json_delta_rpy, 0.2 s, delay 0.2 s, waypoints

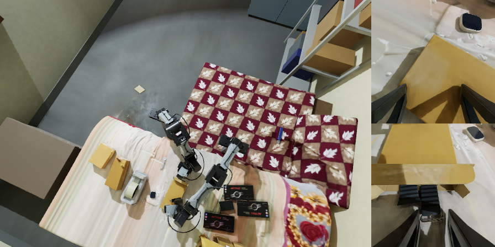R 342 8 31, 76 -12 -63, -10 -99 7, 37. L 552 29 51, 24 -56 -80, -89 -45 5, 70. Camera 326 39 1331, -27 -11 -96, -37 93 0

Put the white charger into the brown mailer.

{"right": {"position": {"x": -18.6, "y": 14.1, "z": 12.0}, "rotation": {"roll": 2.0, "pitch": -1.0, "yaw": 0.5}}, "left": {"position": {"x": -6.1, "y": 0.2, "z": -11.9}, "rotation": {"roll": 1.6, "pitch": 2.2, "yaw": 0.0}}}
